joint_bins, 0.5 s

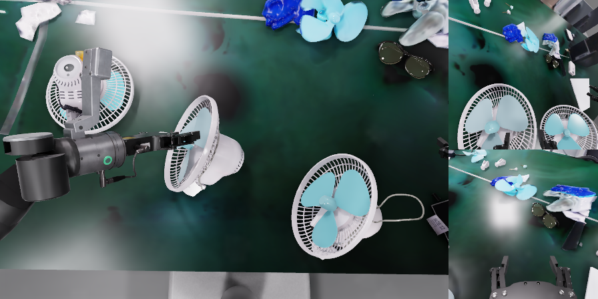R joints -22 24 47 -110 0 34 68, 371 -425 162, 76 30 -57, 38 -93 1, 70. L joints -10 62 20 -129 -127 42 39, 359 101 203, 36 -64 -68, -23 -77 60, 49. Camera 147 -4 851, 27 4 -96, 1 -100 -4

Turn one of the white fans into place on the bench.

128 128 128 128 128 128 128 255 122 122 134 127 125 126 137 174
